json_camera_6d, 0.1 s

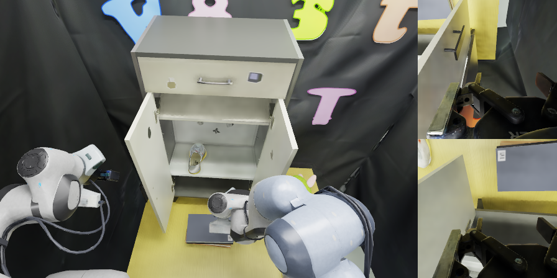R 94 349 1087, 19 37 91, -98 3 19, 88. L -389 143 837, 3 26 96, -100 -4 4, 87. Camera 1354, 0 -70 -72
{"right": {"position": [0.094, 0.349, 1.087], "rotation": [-0.040, 0.927, -0.372, -0.982, 0.032, 0.187], "gripper": 0.088}, "left": {"position": [-0.389, 0.143, 0.837], "rotation": [-0.045, 0.964, -0.262, -0.999, -0.037, 0.036], "gripper": 0.087}}

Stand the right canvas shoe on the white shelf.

{"right": {"position": [0.093, 0.376, 1.076], "rotation": [-0.050, 0.919, -0.391, -0.988, 0.011, 0.151], "gripper": 0.088}, "left": {"position": [-0.389, 0.143, 0.837], "rotation": [-0.045, 0.964, -0.263, -0.999, -0.037, 0.036], "gripper": 0.087}}
